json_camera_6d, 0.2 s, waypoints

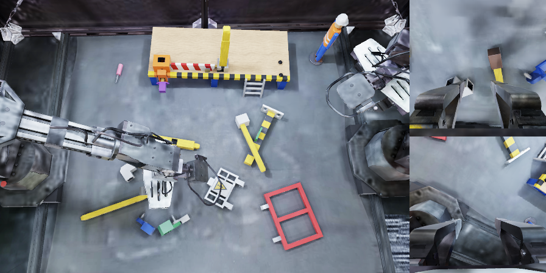R 336 -85 635, -1 30 95, -49 -83 26, 47. L -143 109 734, -33 30 90, 7 95 -29, 32. Camera 787, 0 -31 -95
{"right": {"position": [0.336, -0.085, 0.635], "rotation": [-0.870, 0.467, -0.159, -0.494, -0.830, 0.260], "gripper": 0.047}, "left": {"position": [-0.143, 0.109, 0.734], "rotation": [0.941, 0.029, 0.337, 0.075, 0.954, -0.292], "gripper": 0.032}}

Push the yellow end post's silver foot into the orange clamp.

{"right": {"position": [0.336, -0.085, 0.636], "rotation": [-0.865, 0.477, -0.156, -0.502, -0.827, 0.254], "gripper": 0.048}, "left": {"position": [-0.121, 0.085, 0.739], "rotation": [0.930, 0.102, 0.355, 0.003, 0.959, -0.284], "gripper": 0.040}}
